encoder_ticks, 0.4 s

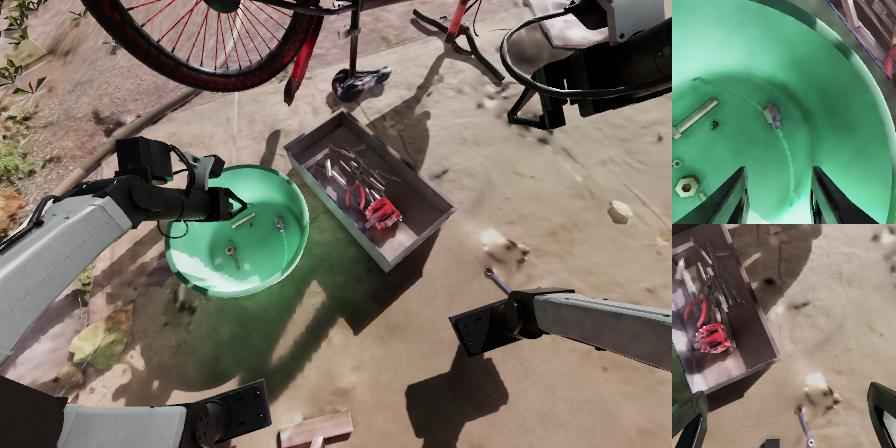R joints -12 76 99 -85 -6 -11, 271 -351 420, 48 1 -88, 1 -100 0, 98. L joints -10 105 76 -39 21 6, 402 175 203, 29 -42 -86, -40 -87 29, 39. Camera 84 -10 687, 38 -4 -92, -29 -95 -7
1906,2917,3176,1084,1975,1918,98,1930,3244,2918,1606,2291,2119,39

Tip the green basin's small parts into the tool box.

1906,2917,3176,1084,1975,1918,98,2041,3245,2896,1577,2360,2194,46
